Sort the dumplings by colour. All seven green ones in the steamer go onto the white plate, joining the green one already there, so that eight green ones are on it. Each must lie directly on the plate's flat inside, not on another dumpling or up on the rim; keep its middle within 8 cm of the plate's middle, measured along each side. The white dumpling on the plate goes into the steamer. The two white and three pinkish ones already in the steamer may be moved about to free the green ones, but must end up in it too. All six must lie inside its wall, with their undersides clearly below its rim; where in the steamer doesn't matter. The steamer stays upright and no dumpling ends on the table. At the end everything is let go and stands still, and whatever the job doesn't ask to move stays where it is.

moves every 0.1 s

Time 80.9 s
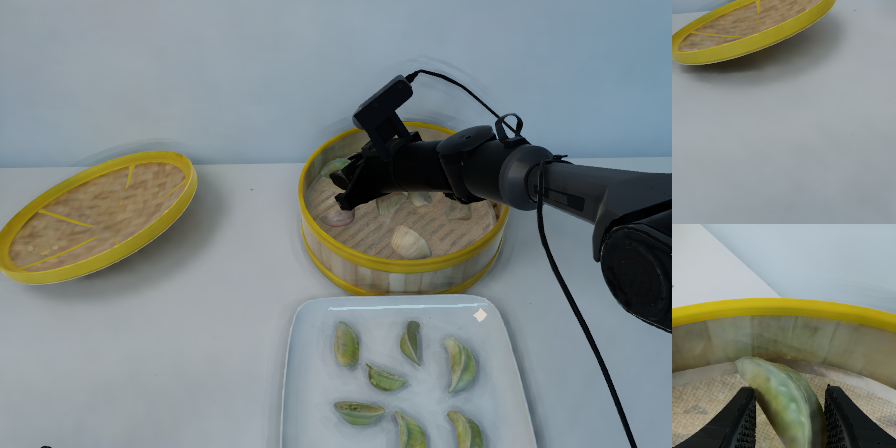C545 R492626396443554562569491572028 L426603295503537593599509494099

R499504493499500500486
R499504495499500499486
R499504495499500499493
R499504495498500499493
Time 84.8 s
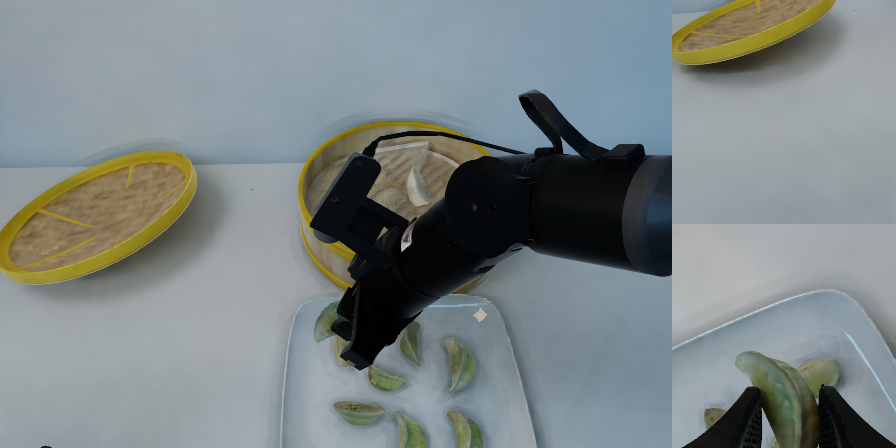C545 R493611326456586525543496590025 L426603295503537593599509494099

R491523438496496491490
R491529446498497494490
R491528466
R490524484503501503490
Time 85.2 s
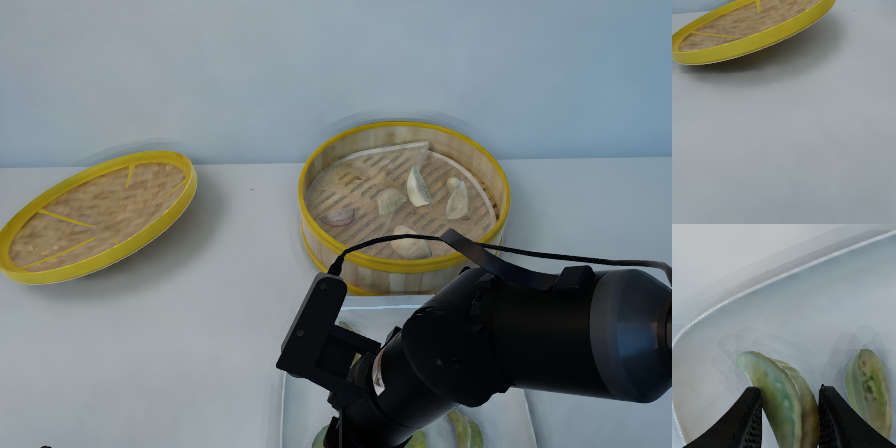C545 R492625302467593514536499593025 L426603295503537593599509494099

R491516500504502504490
R492509508504503504490
R494503510504503504514
R496502509503503503512
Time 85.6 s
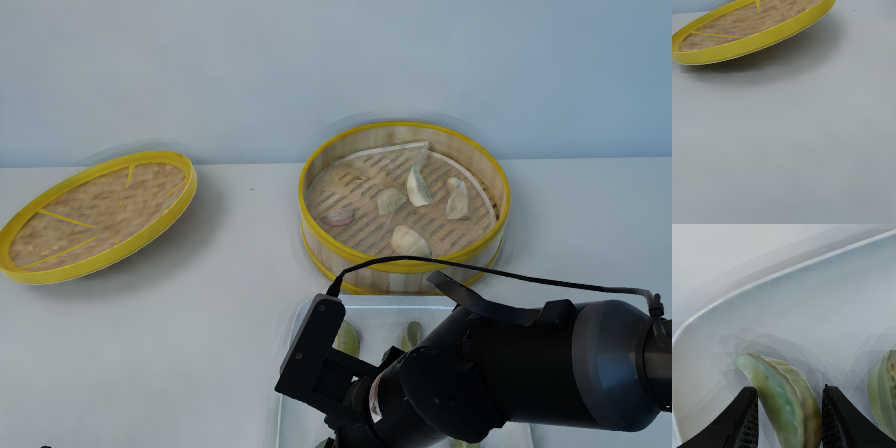C545 R491628301465592516537497593028 L426603295503537593599509494099

R497501508502502502508
R495494510503502503500
R494491511504502504500
R493491511503502504500
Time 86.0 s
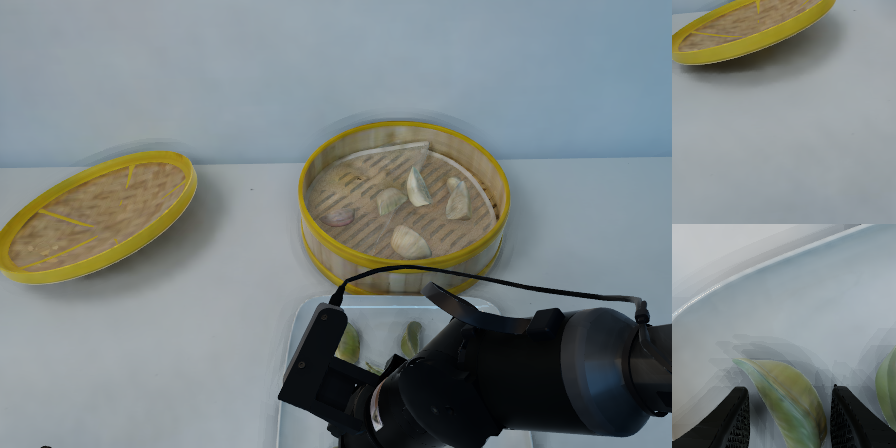C545 R492631301467593516537497593035 L426603295503537593599509494099

R494491509503501504500
R495492507502501503500
R496494505
R498495504
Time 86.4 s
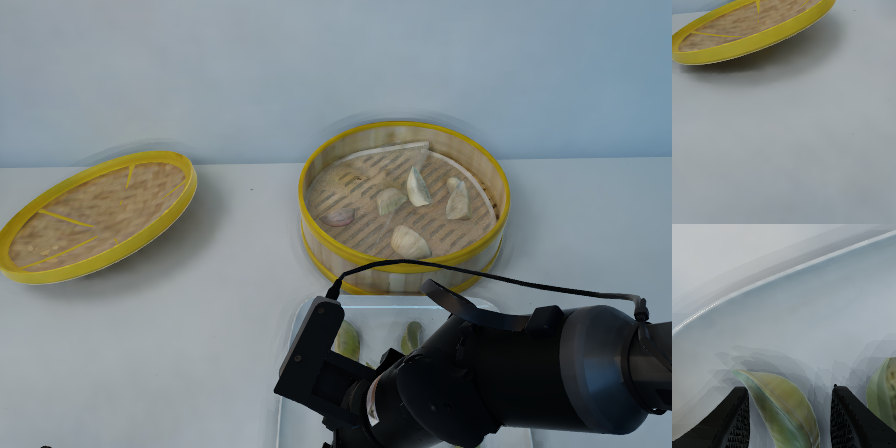C545 R490630302465592518538496592035 L426603295503537593599509494099

R499496502
R500497501
R499498501
hold
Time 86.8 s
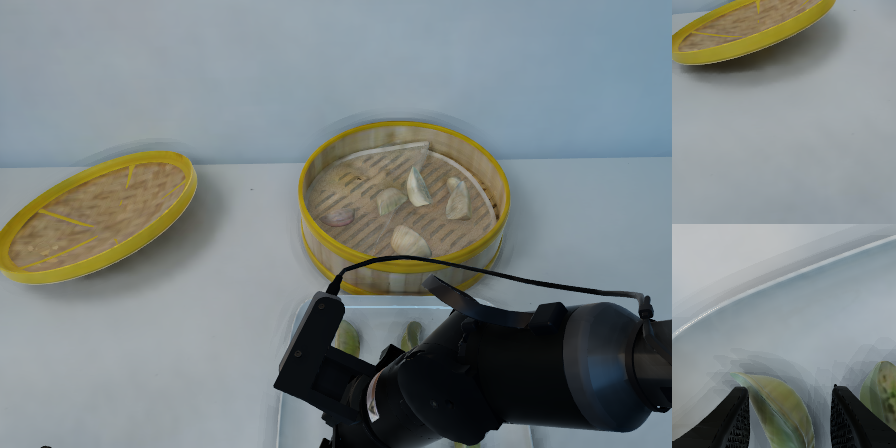C545 R490629303464592519538496592035 L426603295503537593599509494099

hold
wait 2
R505488501
R509475502
R519455506499500499540
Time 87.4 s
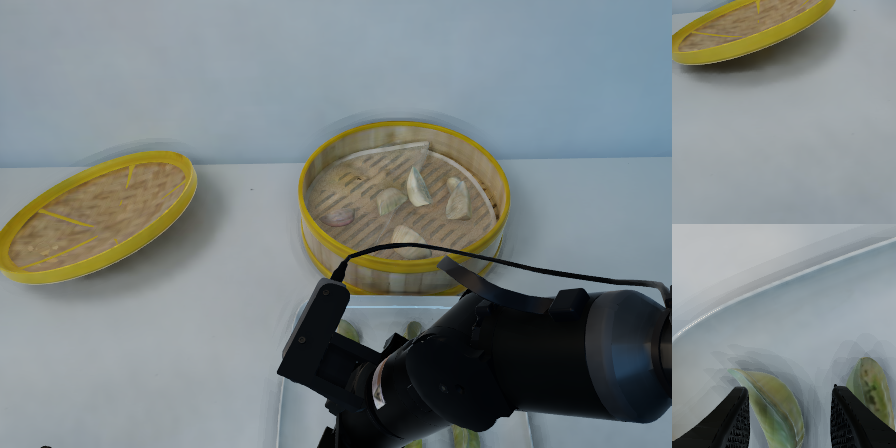C545 R491624304463591519539496592042 L426603295503537593599509494099

R528441508499499497540
R537433511498498495540
R542430512497497494530
R544435512497497493518
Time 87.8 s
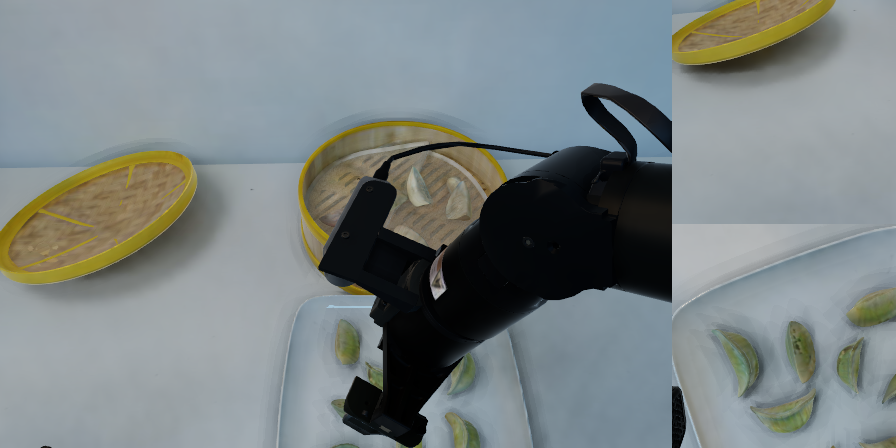C545 R501600309465592518539496592095 L426603295503537593599509494099

R545439512497497493506
R536458509497497494500
R529474508498498496500
R516490502498498497500
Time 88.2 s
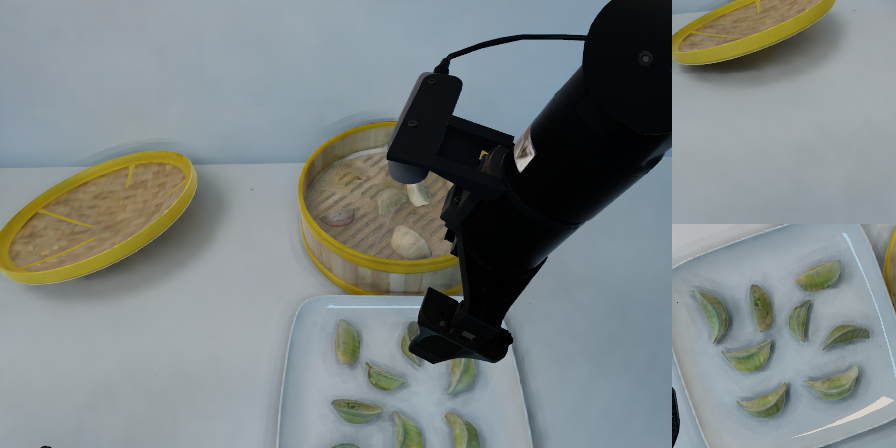C545 R512586314469593517537495593098 L426603295503537593599509494099

R508498499
R503500497
R502501497
R501501497
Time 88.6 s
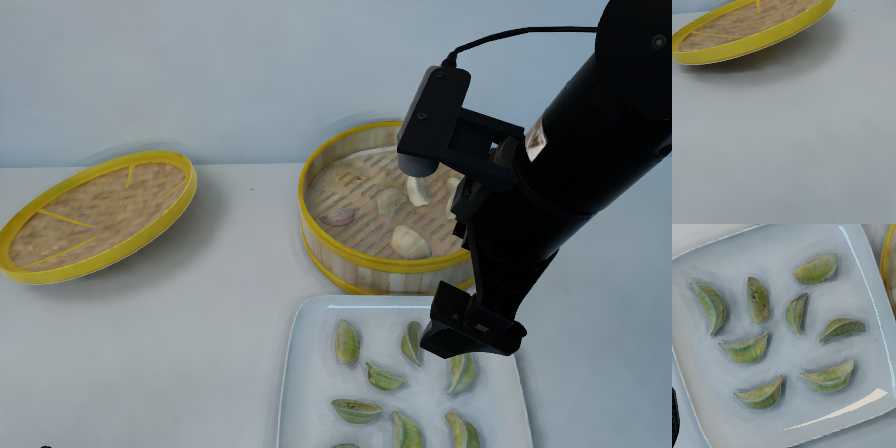C545 R513585314469594516536495593098 L426603295503537593599509494099

R501501497
R501501498
hold
hold
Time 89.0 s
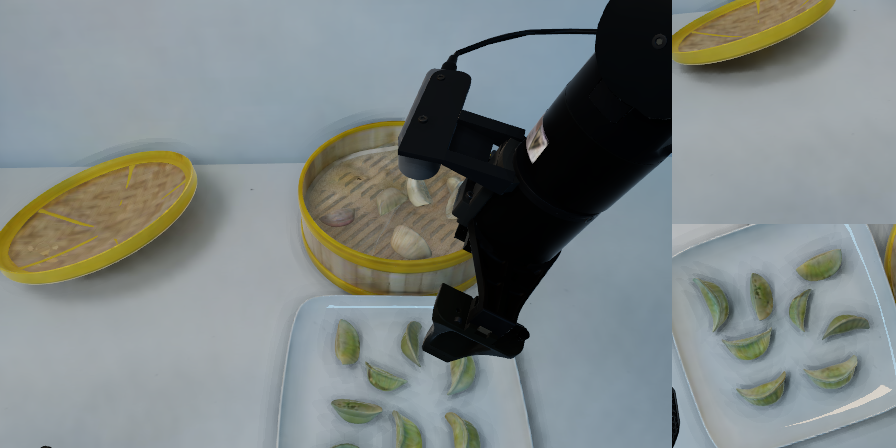C545 R513585314470594515536496593098 L426603295503537593599509494099

hold
hold
hold
hold
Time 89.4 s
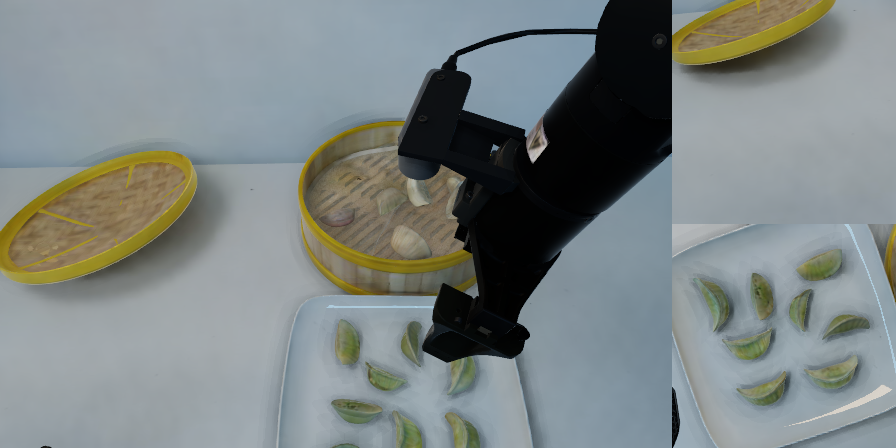C545 R513585314470594515536496593098 L426603295503537593599509494099

hold
hold
hold
hold
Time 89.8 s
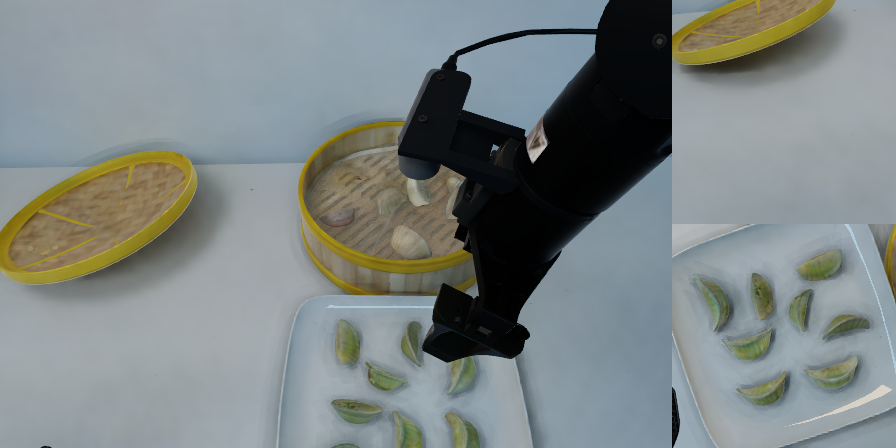C545 R513585314470594515536496593098 L426603295503537593599509494099

hold
hold
hold
hold
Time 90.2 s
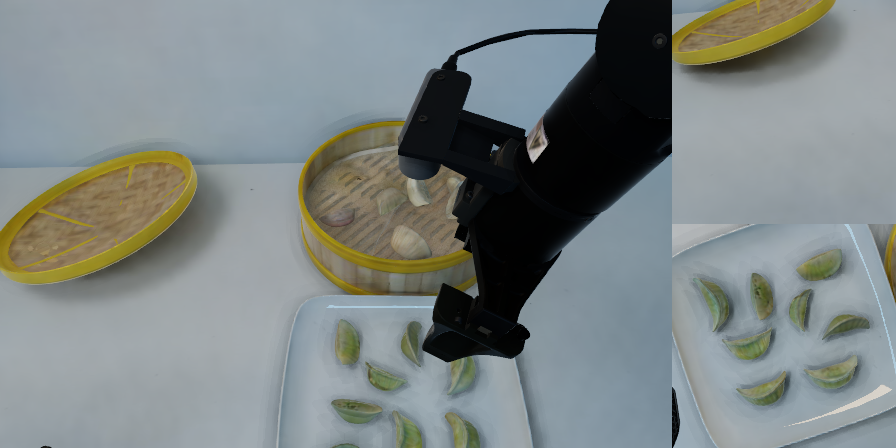C545 R513585314470594515536496593098 L426603295503537593599509494099

done
